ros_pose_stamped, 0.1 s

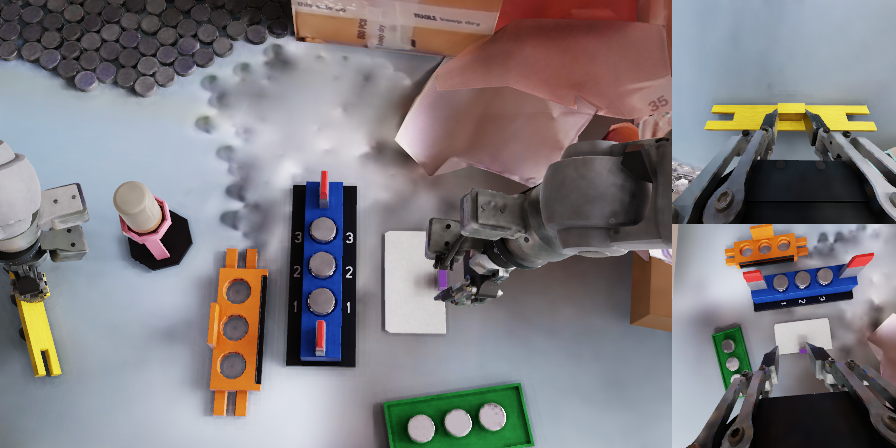R 328 -132 133, 7 33 -94, 98 -22 0, 42. L 456 402 31, -4 21 -98, -99 -16 1, 34. Camera 118 44 1002, 34 -7 -94, -20 -98 0
right_pose: {position: {x: 0.3281, y: -0.1319, z: 0.1327}, orientation: {x: -0.768, y: -0.617, z: -0.133, w: 0.108}}
right_gripper: {position: 0.0421}
left_pose: {position: {x: 0.4564, y: 0.4024, z: 0.0310}, orientation: {x: -0.758, y: 0.643, z: 0.086, w: 0.069}}
left_gripper: {position: 0.0337}

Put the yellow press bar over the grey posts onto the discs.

right_gripper: {position: 0.0432}
left_pose: {position: {x: 0.4564, y: 0.4025, z: 0.0309}, orientation: {x: -0.758, y: 0.643, z: 0.086, w: 0.069}}
left_gripper: {position: 0.0000}
